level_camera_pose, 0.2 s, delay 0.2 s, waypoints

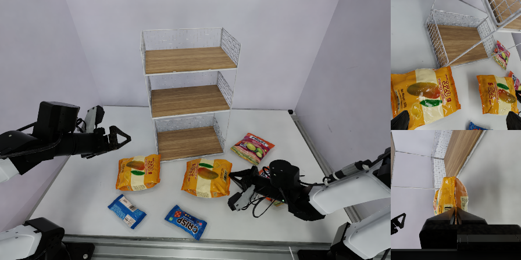R 138 570 402, -73 35 58, 37 93 -9, 2. L -242 436 429, 49 59 64, 84 -51 -17, 95. Camera 668, 1 66 75, 100 -1 0
R534642350427535558537593491002 L440609357549559564584449483095

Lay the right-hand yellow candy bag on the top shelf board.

R534641351426534558536593491000
